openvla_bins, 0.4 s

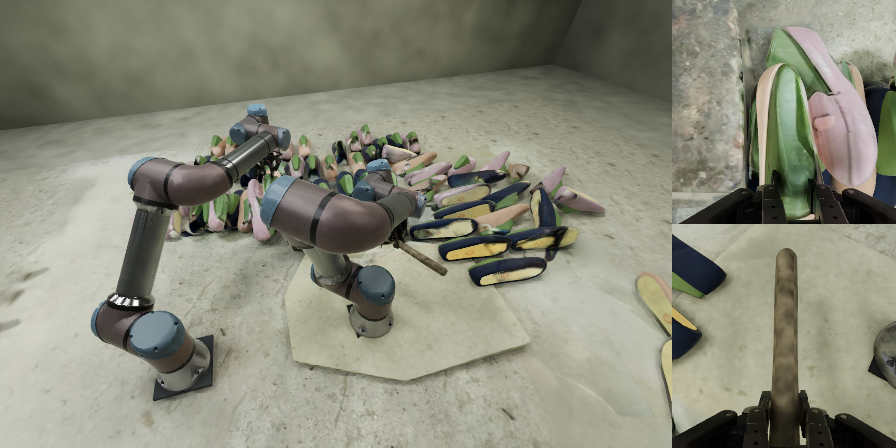R 234 72 1127, 31 87 40, -72 48 -49, 29. L -310 -223 1389, 0 72 69, -100 2 -2, 25. Camera 890, 0 -72 -69

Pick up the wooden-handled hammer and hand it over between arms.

114 88 135 129 187 185 1 183 149 85 127 119 131 1
